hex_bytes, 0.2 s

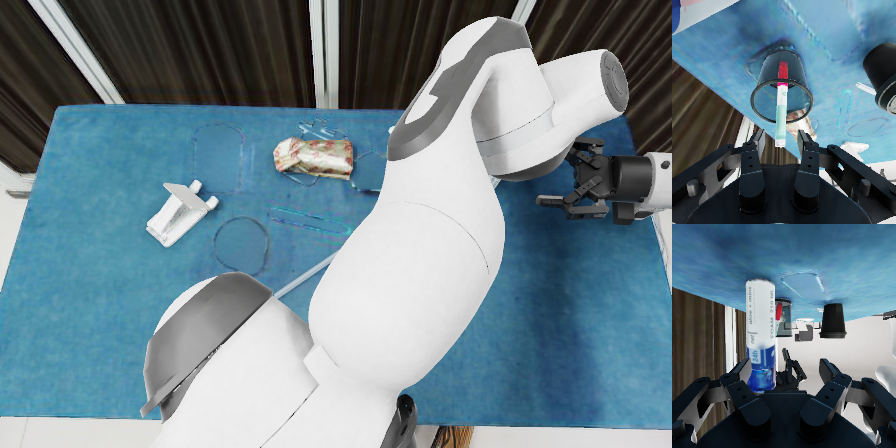R 347 716 390, -97 20 16, -16 -1 -99, 85. L 144 692 448, -49 81 31, -51 1 -86, 42. Camera 845, 0 92 39, 100 0 0

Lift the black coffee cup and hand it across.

7C8A468677B285C7E501768B88D81C89E9A5731094
